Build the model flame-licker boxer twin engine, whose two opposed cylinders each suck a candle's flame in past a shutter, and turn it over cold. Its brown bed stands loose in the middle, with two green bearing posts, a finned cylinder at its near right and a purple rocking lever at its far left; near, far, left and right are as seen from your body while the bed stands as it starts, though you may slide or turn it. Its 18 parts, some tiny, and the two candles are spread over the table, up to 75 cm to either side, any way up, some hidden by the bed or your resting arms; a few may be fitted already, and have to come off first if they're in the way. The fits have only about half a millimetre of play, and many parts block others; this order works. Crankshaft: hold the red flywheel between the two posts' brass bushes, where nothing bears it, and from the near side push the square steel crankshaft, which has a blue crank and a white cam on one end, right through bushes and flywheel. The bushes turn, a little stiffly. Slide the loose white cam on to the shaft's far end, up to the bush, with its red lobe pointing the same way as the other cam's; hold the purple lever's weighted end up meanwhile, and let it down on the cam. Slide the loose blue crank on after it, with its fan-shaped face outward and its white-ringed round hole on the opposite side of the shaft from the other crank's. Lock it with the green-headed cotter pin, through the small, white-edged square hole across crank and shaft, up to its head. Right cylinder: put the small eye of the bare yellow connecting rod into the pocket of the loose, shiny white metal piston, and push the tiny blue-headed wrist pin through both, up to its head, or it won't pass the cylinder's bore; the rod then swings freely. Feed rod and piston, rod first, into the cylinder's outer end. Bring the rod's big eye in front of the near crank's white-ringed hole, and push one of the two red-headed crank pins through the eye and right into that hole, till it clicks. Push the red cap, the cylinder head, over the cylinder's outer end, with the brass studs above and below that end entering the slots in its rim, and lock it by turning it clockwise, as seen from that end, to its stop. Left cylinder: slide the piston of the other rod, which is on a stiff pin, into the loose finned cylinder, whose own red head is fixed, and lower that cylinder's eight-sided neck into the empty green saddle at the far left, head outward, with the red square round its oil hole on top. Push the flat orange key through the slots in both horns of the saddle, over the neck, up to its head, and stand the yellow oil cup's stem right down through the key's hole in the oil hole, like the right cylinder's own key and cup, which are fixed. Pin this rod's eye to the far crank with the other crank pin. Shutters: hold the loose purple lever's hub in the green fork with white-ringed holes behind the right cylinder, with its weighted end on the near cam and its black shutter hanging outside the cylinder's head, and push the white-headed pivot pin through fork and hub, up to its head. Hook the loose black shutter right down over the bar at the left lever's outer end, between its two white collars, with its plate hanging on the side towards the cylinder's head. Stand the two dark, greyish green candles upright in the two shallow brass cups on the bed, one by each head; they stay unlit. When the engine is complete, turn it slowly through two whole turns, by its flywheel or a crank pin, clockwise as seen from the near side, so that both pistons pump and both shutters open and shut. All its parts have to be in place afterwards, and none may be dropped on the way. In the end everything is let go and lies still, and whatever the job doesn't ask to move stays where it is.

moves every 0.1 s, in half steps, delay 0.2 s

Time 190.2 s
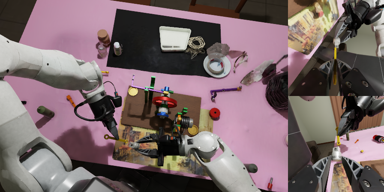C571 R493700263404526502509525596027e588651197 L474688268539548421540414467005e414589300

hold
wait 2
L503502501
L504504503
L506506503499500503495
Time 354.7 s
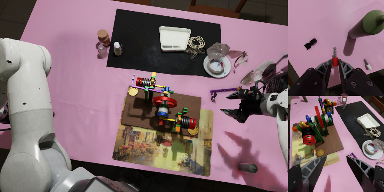C571 R583692304453584527549500587056e588626213 L358724299498600506582505443014e422613312

L510486515499510503490
L512484523499512503490
L511484521499512503490e519480497
L513484520499512503490e519476497
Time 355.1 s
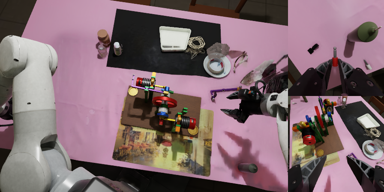C571 R583692304453584527549500587056e588626213 L360722303497600506578506438014e426612312

L511488517499508503490
L508492511499506503490
L506494508499506503490
L506494508498506501490
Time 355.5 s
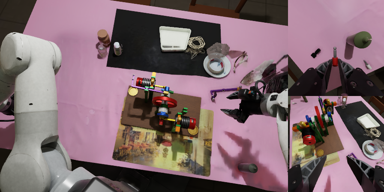C571 R583692304453584527549500587056e588626213 L362719307495600506573507432014e430609312

L506494508498506501490e502482495
L505494506e499480494
L508494511503504501490
L507496505
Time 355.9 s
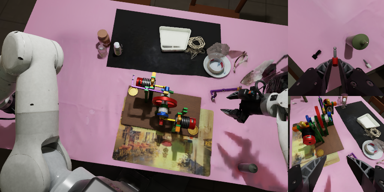C571 R583692304453584527549500587056e588626213 L363718308494600505571507430014e432608312

L506498503498504501490
L505498504
L505496504500504500490e497486495
L505496504e495484496
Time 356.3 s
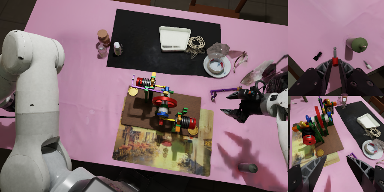C571 R583692304453584527549500587056e588626213 L364717309494600505569508428014e433606311

L505498506500502500490
L505498504
L505498506498504501490
L505498504
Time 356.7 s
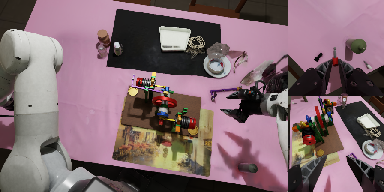C571 R583692304453584527549500587056e588626213 L365716311494600505568508427014e433604311

L505498504500504500490e498488496
L505498504500504500490e497486495
L506498503
hold
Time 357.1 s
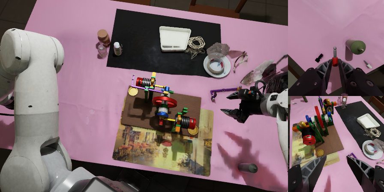C571 R583692304453584527549500587056e588626213 L366716312493600506566509425014e434603310

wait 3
L500500500e502498499
L504496500497500499490e497488495
L510492497496500497490e490474489
L515486499497498495490e482460482
